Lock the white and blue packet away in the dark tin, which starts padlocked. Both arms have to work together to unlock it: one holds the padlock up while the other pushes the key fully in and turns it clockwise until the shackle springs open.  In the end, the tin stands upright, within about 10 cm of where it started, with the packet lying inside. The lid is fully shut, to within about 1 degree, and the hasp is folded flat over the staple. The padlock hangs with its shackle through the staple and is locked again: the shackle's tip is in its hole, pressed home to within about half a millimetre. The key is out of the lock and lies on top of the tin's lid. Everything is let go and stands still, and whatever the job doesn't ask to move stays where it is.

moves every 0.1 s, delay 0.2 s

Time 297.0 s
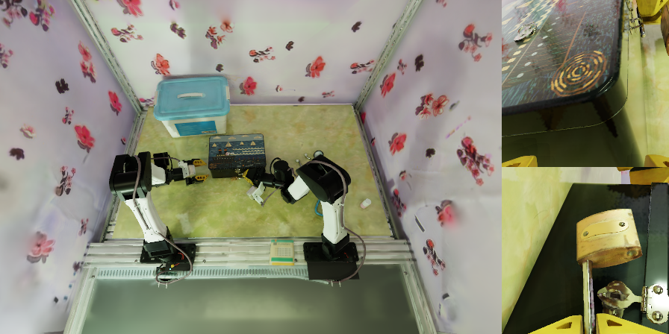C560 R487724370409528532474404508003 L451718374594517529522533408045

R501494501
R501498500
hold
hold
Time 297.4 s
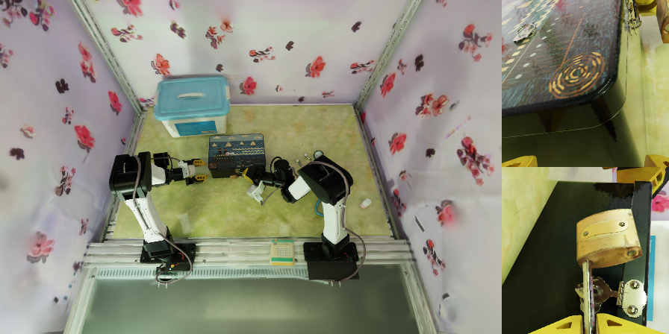C560 R486721370409526533475403506003 L451718374594517529522533408045

L500500502494502502500
R502498500 L499500504489503504500
R502498500 L499502504485505506500
R501498500 L500508497480505507500
R501498499 L501516490475505508500
R500498499 L501522487472505508500
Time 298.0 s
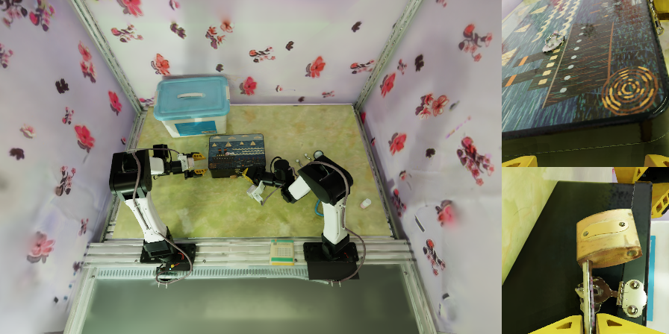C560 R486721370409526533475403506003 L450714380595520526519532407045

R500498499 L501523486472506509495
R500498499 L501520487473506509495
R501498500 L502518486476506508500
R501498500 L503516484478505507500
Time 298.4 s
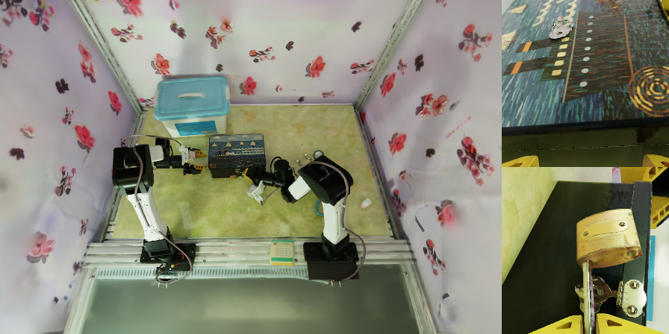C560 R486721370409526533475403506003 L450714383594528519514519403044

R501498500 L505516484482504506500
L505516485485503505500
L505515487488502504500
L504514489490502503500
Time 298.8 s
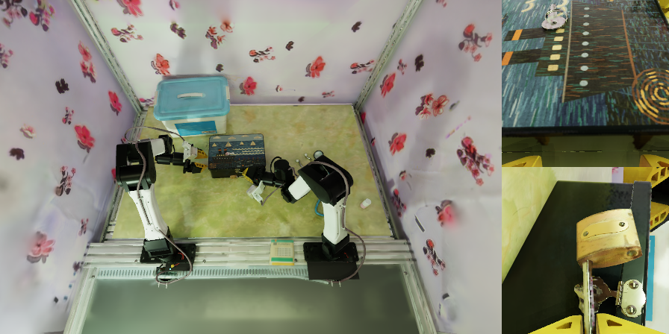C560 R486721370409525533475403506003 L452715384593534511509506401041

L504514489490501503500
L504513489490501502500
L503513490490501502500
L503513490491501502500
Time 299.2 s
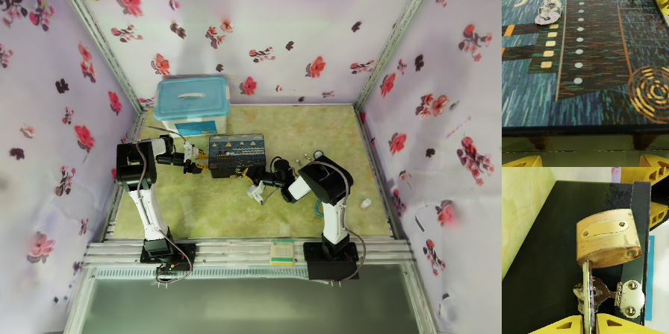C560 R486721370409525533475403506003 L452716383593536509508504400041

L503513490491501502500
L503512490491501502500
L503512490491501502500
L503512490491501502500
L503512490491501502500
L503512490491501502500
L503512490492501501500
L502510492493501501500
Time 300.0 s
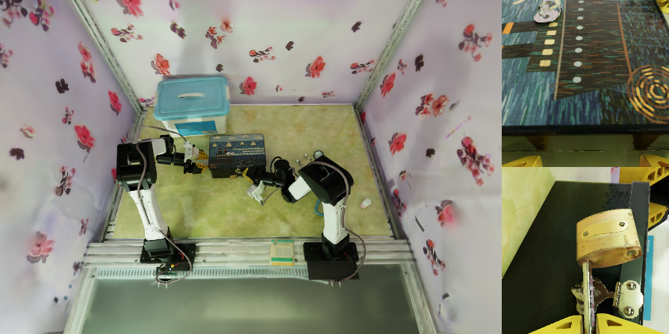C560 R487721370409525533475403506003 L452716383593537508508503400041

L502507493495501501500
L501505495496500501500
L501504496497500500500
L501504496
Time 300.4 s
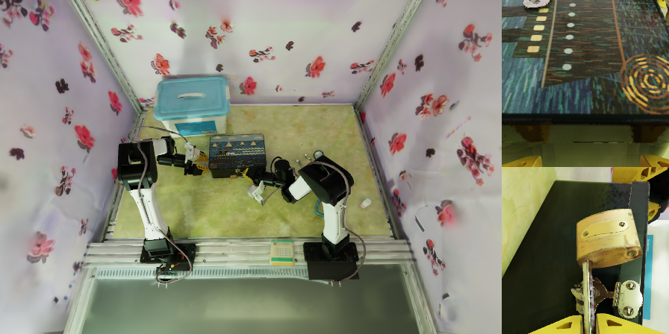C560 R487721370409525533475403506003 L453718382592538506507499400041

L501503496
L501503496
L501503496
L501503496
L501503496
L501503496
L501503496
L501503496
L501503497
L501502498
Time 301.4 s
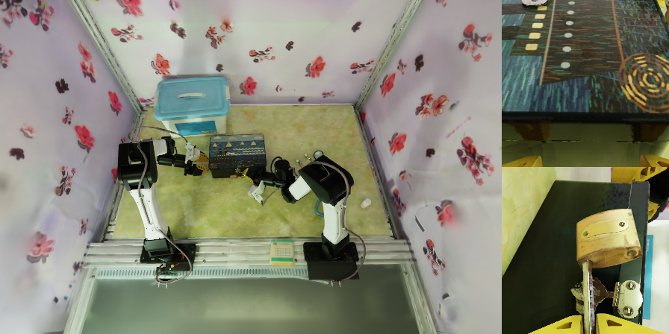C560 R487721370409525533475403506003 L453719382592538506508498400041

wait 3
R494495497501497501497 L505499497498501499500
R490490495503495503497 L510498494497502498500
R485486492504494504497 L515497491496503496500
R482483490505492505497 L518496490496504496500
R480481489505491505497 L520496488495504495500
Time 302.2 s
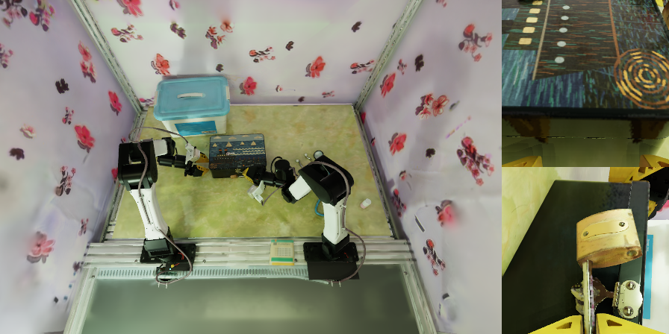C560 R487721370409525533475403506003 L453719381592538506508496400041

R478480488506490506497 L522495487495505495500
R476478486506490506497 L524495486495505494500
R474477485507489507497 L526494485494506494500
R472475484507488507497 L528494483494506493500
R470474482507487508497 L530493482493507492500
R470473482508487508497 L530493482493507492500
R470473482508487508497 L530493482493507492500
R470473482507487508497 L530493482493507492500
R470473482508487508497 L530493482493507492500
R470473482508487508497 L530493482493507492500
R470473482508487508497 L530493482493507492500
R470473482508487508497 L530493482493507492500
R470473482508487508497 L530493482493507492500
R470473482508487508497 L530493482494507492500
R470473482507487508497 L530493482494506492500
R470473482507487508497 L530493483494506492500
R466472478508485508497 L534492478492508491500
R464471474508483509497 L538491476491509491500
R463471473508482509497 L540490474490509490500
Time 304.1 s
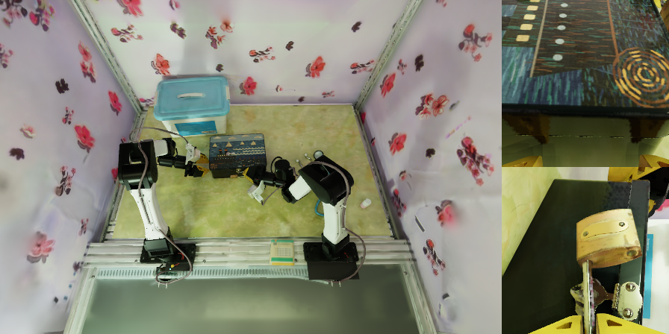C560 R487721370409525533475403506003 L453720381592538505508494401041

R461473470507481508497 L542490473489510489500
R459474469507481508497 L544489471489510489500
R458475467506480508497 L545489470488510489500
R458478466505480507497 L546489470488510489500
R458481466504480507497 L546488469488510488500
R458483465503480506497 L546488469488511488500
R458483465494482508497 L546488470489511488500
R458482465484484511497 L546488469488511488500
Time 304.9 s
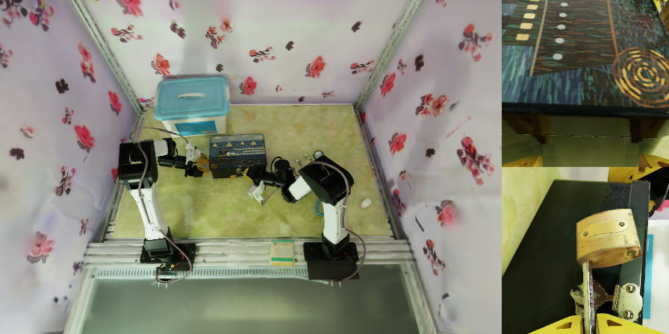C560 R487721370409525533475403505003 L453720381592538505508493401041

R458483465476485513497 L546488469488511488500
R458483465470487514497 L546488470488511488500
R458482465482484511497 L546488469488511488500
R458482465496481508497 L546488469488511488500
R458483465514478503497 L546488469488511488500
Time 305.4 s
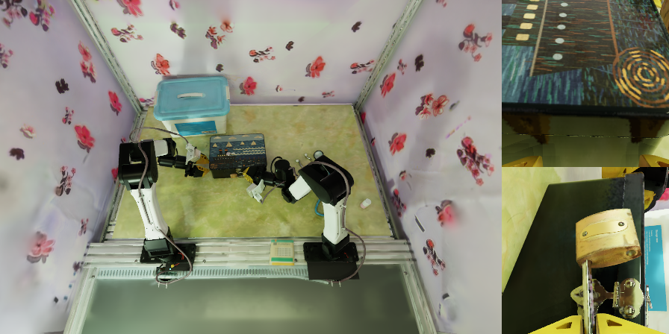C560 R487721371409525533481404521004 L453720381592538505508493401041

R458483465528475500497 L546488469488511488500
R458482465534474498497 L546488469488511488500
R458482465537473498497 L546488469488511488500
R458482465522476502497 L546488469488511488500
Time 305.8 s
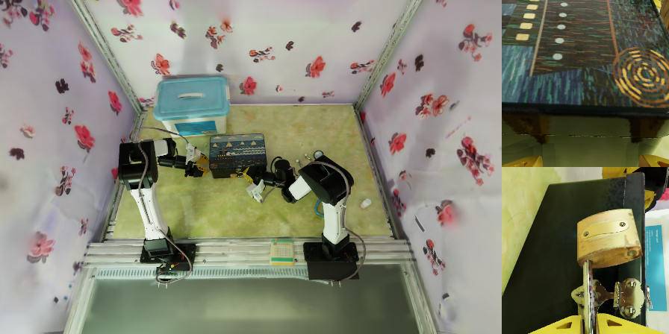C560 R487721370409525533479403515003 L453720381593538505508493401041

R458482465506479505497 L546488469488511488500
R458482465489483510497 L546488469488511488500
R458482465478485513497 L546488469488511488500
R458482465471486514497 L546488469488511488500
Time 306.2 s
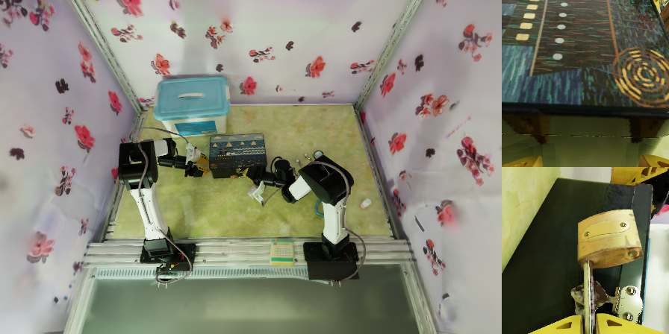C560 R487721370409525533474404501003 L453720381593538505508493401041

R458482465467487515497 L546488469488511488500
R458483465481484512497 L546488469488511488500
R458483465495481508497 L546488469488511488500
R458482465506479505497 L546488469488511488500
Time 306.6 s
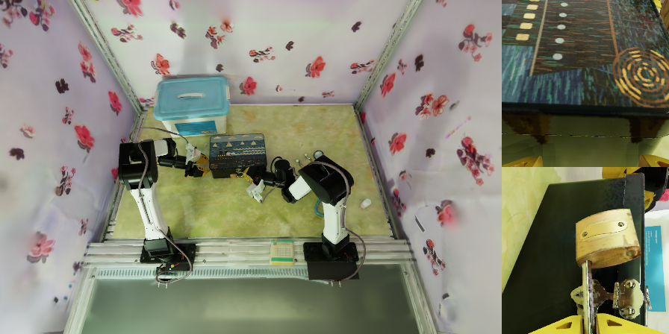C560 R487721370409525533481404520004 L453720381593538505508493401041

R458482465513478504497 L546488469488511488500
R458483465512478504497 L546488469488511489500
R458482465511478504497 L546488469488511489500
R458482465509479505497 L546488469488511488500
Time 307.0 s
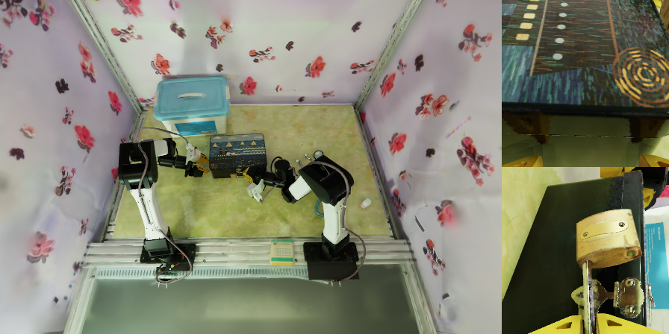C560 R487721370409525533481404521004 L453720381593538505508493401041

R458482465508479505497 L546488469489511488500
R459482465507479505497 L546488469489511489500
R458482465507479505497 L546488469488511489500
R459482465506479505497 L546488469488511488500
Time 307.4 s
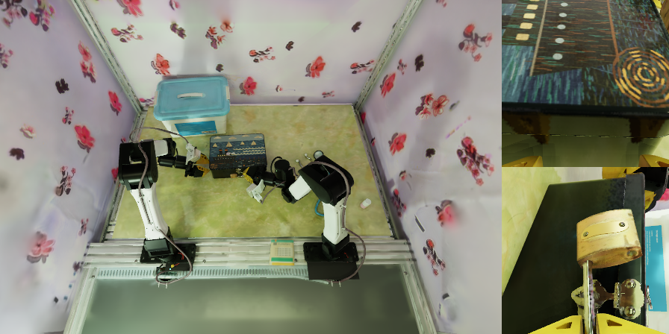C560 R487721370409525533480404518004 L453720381593538505508493401041

R459482465506479506497 L546488469489511488500
R457485463504479505497 L547488469488511488500
R457488461503478504497 L548489468488511488500
R456490459503477504497 L548489467488511488500
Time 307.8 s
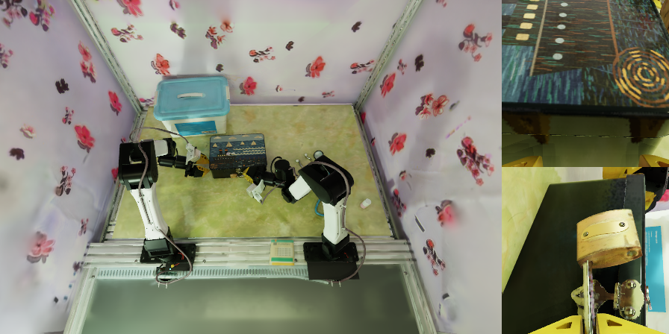C560 R487721370409525533480404517004 L453720381593538505508493401041

R456492457502477503497 L549489467488512488500
R455494456501476503497 L550489467488512488500
R454496454500476502497 L550489466488512488500
R454497453500476502497 L551489466487512488500
R454497454493477504497 L551489466488512488500
R454497454486479505497 L550489466488512488500
R454497454481480506497 L550489466488512488500
R454496454476481508497 L550489466488512488500
R454497454486479505497 L550489466488512488500
R454496454498476503497 L551489466488512488500
R454497454510473500497 L551489466488512488500
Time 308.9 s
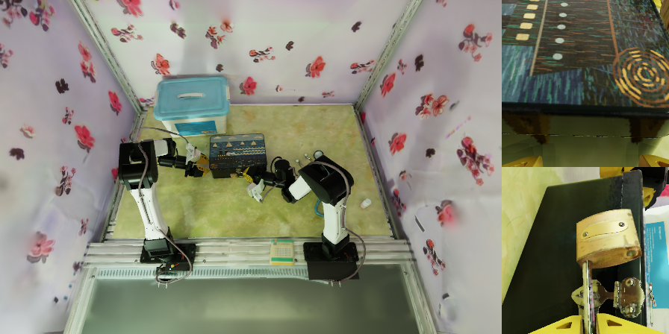C560 R487721370409525533482404524004 L453720381593538505508493401041

R454497453522471497497 L550489466488512488500
R454497454528469496497 L550489466488512488500
R454496454531469495497 L550489466488512488500
R454496454516472499497 L551489466488512488500
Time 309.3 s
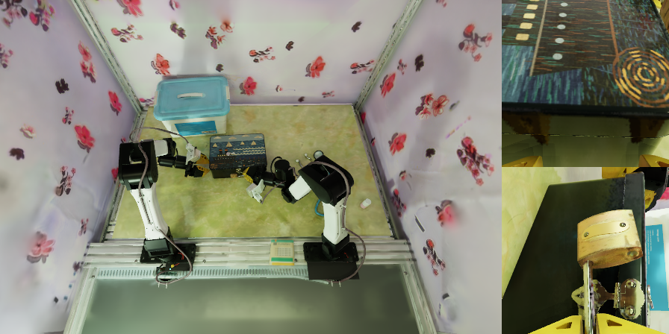C560 R487721370409525533480404520003 L453720381593538505508493401041

R454496453501475502497 L551489466488512488500
R454496454485479506497 L550489466488512488500
R454496454474481508497 L550489466488512488500
R454496454470482509497 L551489466488512488500
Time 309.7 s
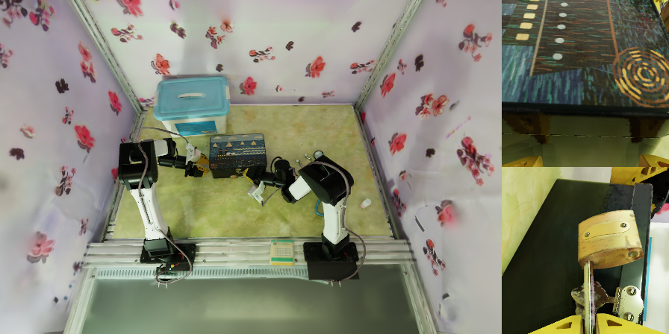C560 R487721370409525533474403502003 L453720381593538505508493401041

R454497454469483509497 L550489466488512488500
R454497454481480507497 L550489466488512488500
R454497454493477504497 L551489466488512488500
R454497454500476502497 L550489466488512488500
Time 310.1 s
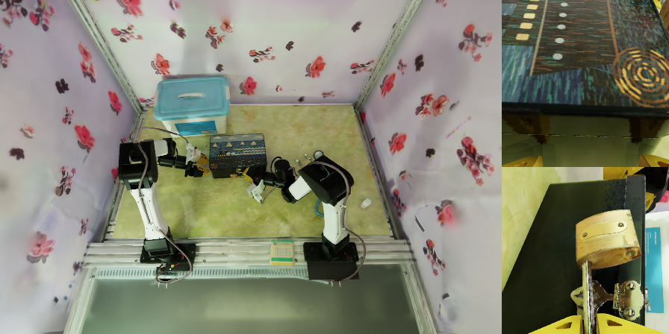C560 R487721370409525533480404518004 L453720381593538505508493401041

R455497454503475501497 L550489466488512488500
R455497454503475502497 L551489466488512488500
R455497454502475502497 L551489466488512488500
R455496454501475502497 L551489466488512488500
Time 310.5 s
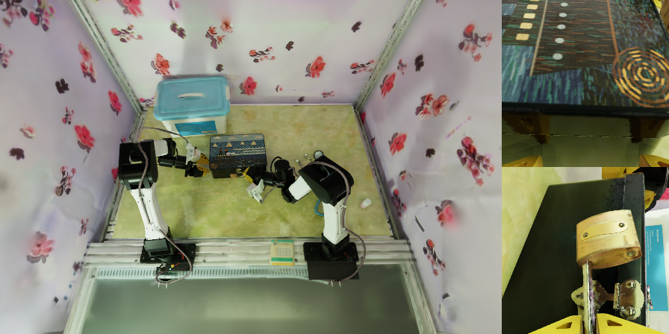C560 R487721370409525533480404519004 L453720381593538505508493401041

R455497454501475502497 L550489466488512488500
R455497454501475502497 L550489466488512488500
R455497454500475502497 L550489466488512488500
R455497454500475502497 L550489466488512488500
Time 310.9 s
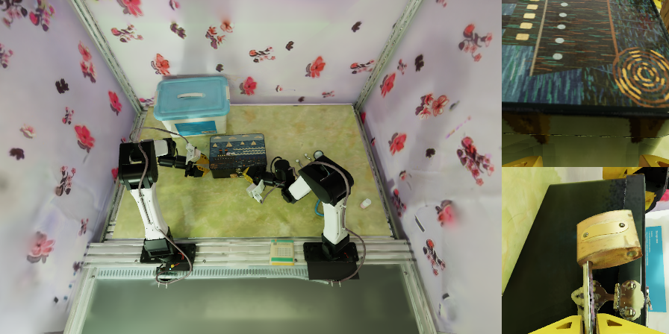C560 R487721370409525533480404518004 L453720381593538505508493401041

R455496454500476502497 L551489466488512488500
R453494456501476503497 L550489466488512488500
R451492458502477503497 L550489466488512488500
R449489459503477504497 L551489466488512488500
R448487461504478504497 L550489466488512488500
R448487461498479506497 L550489466488512488500
R448487461492480507497 L550489466488512488500
R448487461488481508497 L550489466488512488500
R448487461484482509497 L551489466488512488500
R448487461492480507497 L551489466488512488500
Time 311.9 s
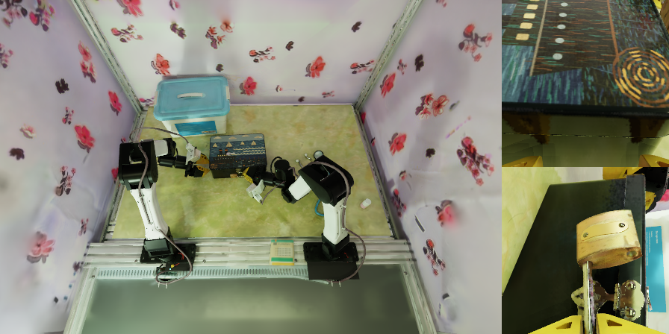C560 R487721370409525533480404518004 L453720381593538505508493401041

R448487461502478505497 L550489466488512488500
R448487461513476502497 L550489466488512488500
R448487461523474500497 L551489466488512488500
R448487461526473499497 L551489466488512488500
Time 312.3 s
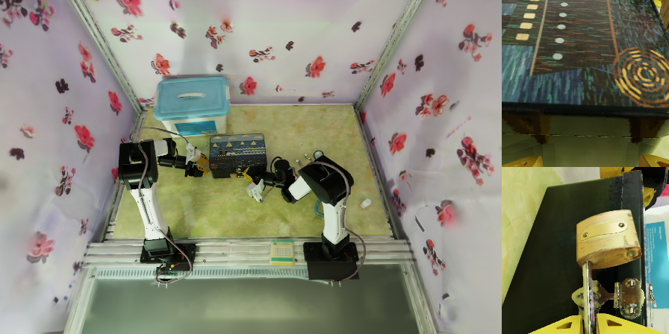C560 R487721370409525533482404523004 L453720381593538505508493401041

R448487461527473499497 L550489466488512488500
R448487461515476502497 L550489466488512488500
R448487461503478505497 L551489466488512488500
R448487461496480506497 L551489466488512488500
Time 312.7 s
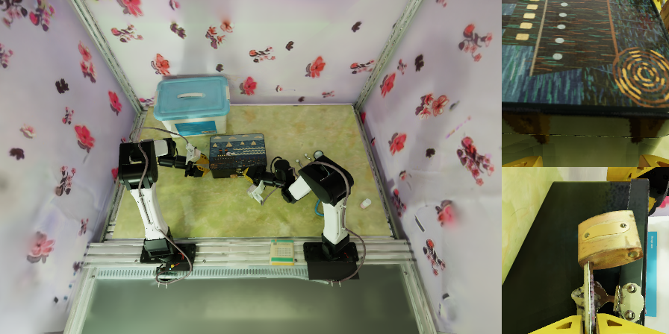C560 R487721370409525533477403510004 L453720381593538505508493401041

R448487461492480507497 L551489466488512488500
R448487461493480507497 L550489466488512488500
R448487461494480507497 L551489466488512488500
R448487461495480507497 L551489466488512488500
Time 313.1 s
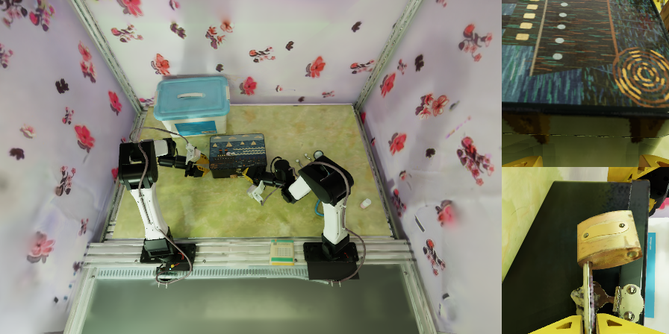C560 R487721370409525533476403509004 L453720381593538505508493401041

R448487461496480506497 L551489466488512488500
R448487461496479506497 L550489466488512488500
R448487461497479506497 L550489466488512488500
R448487461497479506497 L551489466488512488500
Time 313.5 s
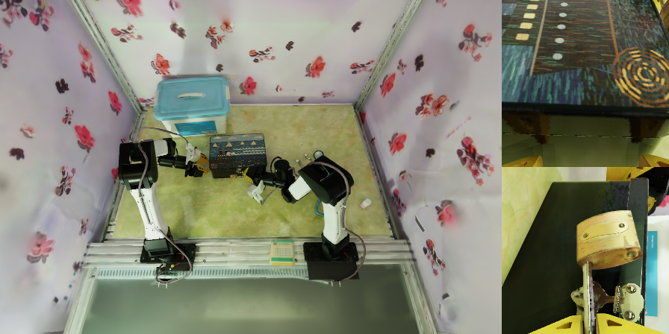C560 R487721370409525533477403511004 L453720381593538505508493401041

R448487461497479506497 L551489466488512488500
R500500500500500500497 L554488464488513488500
R500500500500500500497 L550487468489512488500
R495499495 L557484465489514487500
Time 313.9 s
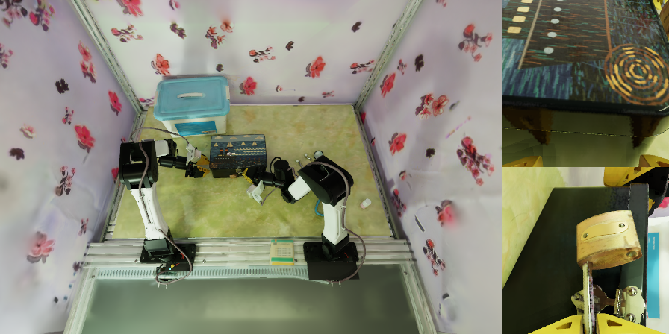C560 R486721370409526533477403512004 L454720380593537504508491401041

R496500496 L549482470491511488500
R493498492500497500497 L541482473491509488500
R492498490500496500497 L539482475492508488500
R492498490500496500497 L538482475493508488500
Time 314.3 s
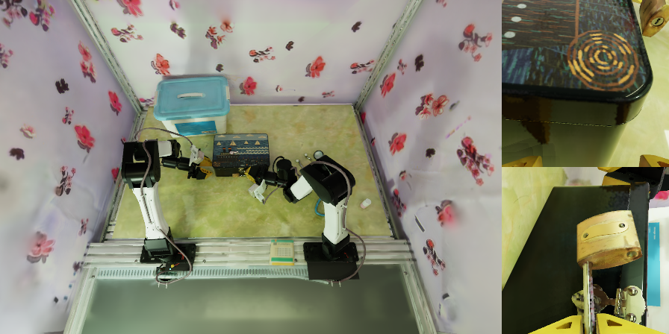C560 R489721371410526535477403513004 L457722378593537500505488401041

R490498490500496500497 L535482477493507489500
R489498489500495500497 L533482478494507489500
R490498489500495500497 L533482479494507489500
R490498489500495501497 L532482479495507490500
